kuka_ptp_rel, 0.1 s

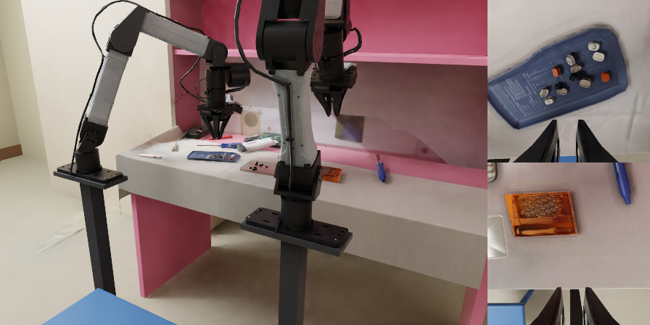R joints 6 69 71 -73 2 5, 247 -290 197, 32 -1 -95, 0 -100 1, 18. L joints -38 113 90 -68 -1 -35, 293 81 79, 1 1 -100, -5 -100 -1, 16. Camera -660 -584 373, 81 49 -31, 51 -86 0

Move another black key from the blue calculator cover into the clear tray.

R: GRIP(16.6)
L: PTP_REL {A1 0.33, A2 0.67, A3 -1.13, A4 1.15, A5 0.89, A6 0.89}
L: GRIP(15.6)
